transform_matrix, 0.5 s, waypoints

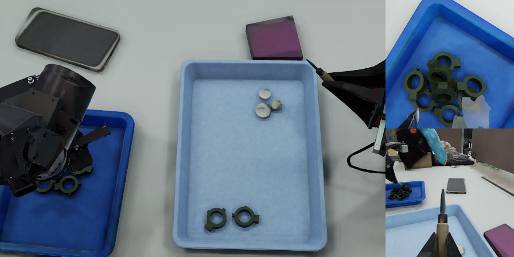R 459 -177 122, 33 94 -1, 94 -33 -3, 10. L 379 195 66, 34 18 -92, 44 -90 -2, 37. Camera 12 -18 860, 46 3 -89, 0 -100 -3
right matrix: 0.035 0.944 0.328 0.459 -0.006 -0.328 0.945 -0.177 0.999 -0.035 -0.006 0.122; gripper: 0.010
left matrix: 0.831 0.443 0.336 0.379 0.404 -0.896 0.182 0.195 0.382 -0.016 -0.924 0.066; gripper: 0.037

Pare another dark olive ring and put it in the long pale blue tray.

right matrix: 0.035 0.944 0.329 0.459 -0.006 -0.329 0.944 -0.177 0.999 -0.035 -0.006 0.122; gripper: 0.000
left matrix: 0.955 0.225 0.192 0.405 0.230 -0.973 -0.006 0.214 0.186 0.050 -0.981 0.052
